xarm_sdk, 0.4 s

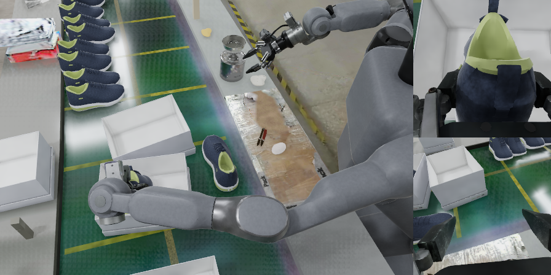R 422 -340 260, 77 20 -60, 26 -97 0, 88. L 710 213 130, 17 -55 -82, -94 -35 4, 67. Camera 367 700 1039, 13 -63 -76, -98 -20 0
right.set_servo_cartesian([421.6, -339.9, 260.1, 179.5, -53.1, 15.2])
right.set_gripper_position(850)
left.set_servo_cartesian([710.0, 212.5, 130.4, 177.4, -34.8, -68.1])
left.set_gripper_position(643)

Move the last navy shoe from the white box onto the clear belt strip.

left.set_servo_cartesian([672.9, 235.4, 196.3, 177.6, -43.2, -69.3])
left.set_gripper_position(244)
